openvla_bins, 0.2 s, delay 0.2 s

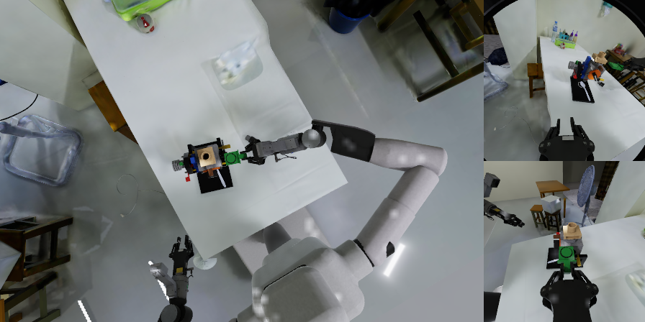R 9 -19 1097, -84 20 50, -20 -98 6, 16. L -221 296 1160, -4 -78 63, 94 -25 -25, 26. Camera 1318, -1 -5 -100

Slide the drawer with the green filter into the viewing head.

125 124 128 128 128 128 0 128 128 128 128 128 128 97
